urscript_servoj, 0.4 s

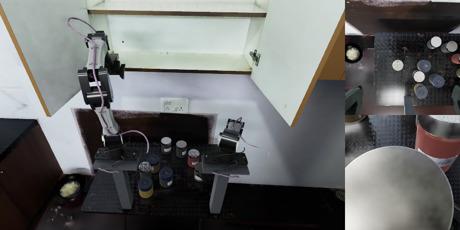R joints -22 203 60 75 -53 -61, 206 -200 79, 51 65 -57, 78 -63 -3, 90. L joints 13 74 90 -79 7 10, 273 304 710, 48 -1 -87, 2 -100 2, 90. Camera -650 -41 1141, 81 4 -58, 5 -100 0
servoj([-0.3838, 3.5435, 1.0474, 1.3095, -0.9188, -1.0671]) # right
rq_move(0) # right
servoj([0.2338, 1.2843, 1.5738, -1.3712, 0.1228, 0.1822]) # left
rq_move(0) # left

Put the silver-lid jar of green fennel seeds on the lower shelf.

servoj([-0.3798, 3.5467, 1.0486, 1.3251, -0.9110, -1.0592]) # right
rq_move(12) # right
